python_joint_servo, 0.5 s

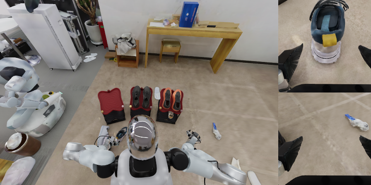R joints -119 23 37 114 77 29 53, 295 -596 329, 62 -63 -47, -71 -70 0, 93. L joints 20 -32 83 -81 -67 -23 -11, 368 262 91, 59 -38 -71, -54 -84 0, 93. Camera -128 24 1557, 64 -4 -77, -7 -100 0
right.servo_j([-2.074, 0.408, 0.637, 1.993, 1.342, 0.501, 0.926])
right.gripper.move(0.093)
left.servo_j([0.342, -0.562, 1.441, -1.414, -1.167, -0.397, -0.186])
left.gripper.move(0.093)

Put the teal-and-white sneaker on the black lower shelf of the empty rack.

right.gripper.move(0.094)
left.servo_j([0.360, -0.680, 1.421, -1.268, -1.213, -0.397, -0.152])
left.gripper.move(0.094)
